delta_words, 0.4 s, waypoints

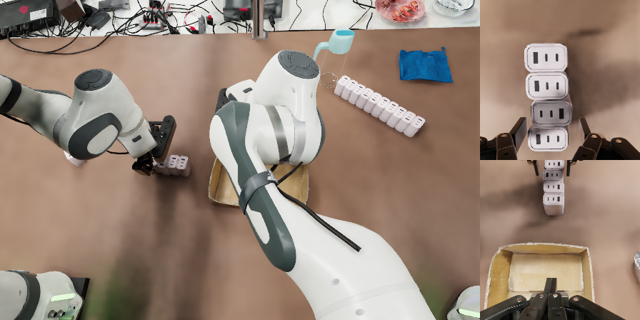R -45 647 353, -34 94 6, 17 0 99, 0. L -289 743 387, 4 100 -1, -18 0 -98, 66. Camera 782, -5 89 46, 100 5 0

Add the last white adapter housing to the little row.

R right 0 tipaway 0 L left 4 up 39 away 2 tipaway 0 close 1
